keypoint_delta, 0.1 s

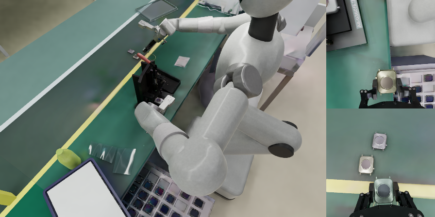R -116 836 1048, -56 79 25, 40 0 92, 37. L -17 854 436, 14 96 26, 86 1 -52, 37. Camera 1231, 0 83 55, 100 0 0

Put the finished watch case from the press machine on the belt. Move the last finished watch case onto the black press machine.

R476512519517499543490499474 L493506518471500508538501473
